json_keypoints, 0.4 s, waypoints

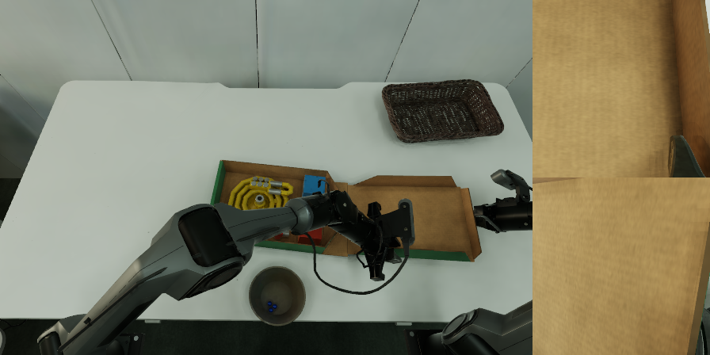R 270 -451 45, 26 51 -82, 0 -85 -53, 0. L 191 -262 66, -17 -71 -68, -98 16 7, 29. Camera -1 17 750, 49 -1 -87, -2 -100 0
{"right": {"points": [239.2, -511.7, 143.4, 270.4, -442.1, 50.3, 270.5, -459.1, 39.8]}, "left": {"points": [211.2, -176.2, 147.9, 167.3, -258.0, 68.1, 215.2, -265.9, 64.7]}}

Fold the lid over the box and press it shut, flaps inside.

{"right": {"points": [239.8, -510.9, 143.4, 270.9, -441.2, 50.2, 271.1, -458.2, 39.7]}, "left": {"points": [214.4, -157.5, 182.5, 170.5, -238.9, 102.1, 219.9, -246.8, 98.7]}}
